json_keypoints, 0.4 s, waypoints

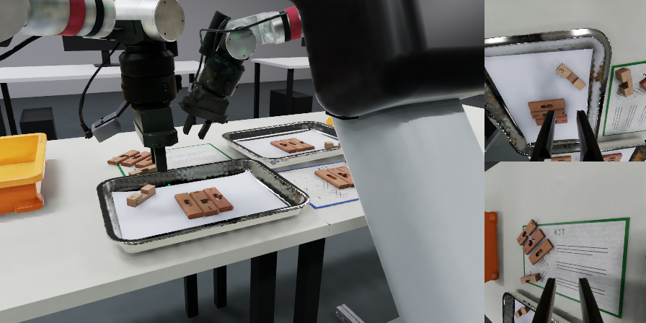R 408 103 73, 25 37 -89, 4 -93 -37, 29. L 203 239 83, 2 -5 -100, 100 -4 3, 28. Camera -432 377 323, 84 -41 -35, -43 -90 1
{"right": {"points": [377.1, 58.6, 180.5, 406.7, 125.5, 82.3, 408.6, 79.7, 64.0]}, "left": {"points": [200.5, 245.2, 202.5, 227.5, 238.4, 83.3, 179.3, 240.2, 82.0]}}

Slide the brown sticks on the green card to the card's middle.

{"right": {"points": [377.1, 58.7, 180.7, 406.9, 125.1, 82.3, 408.8, 80.3, 64.5]}, "left": {"points": [321.7, 262.7, 176.7, 366.6, 262.8, 62.8, 320.9, 276.9, 55.2]}}
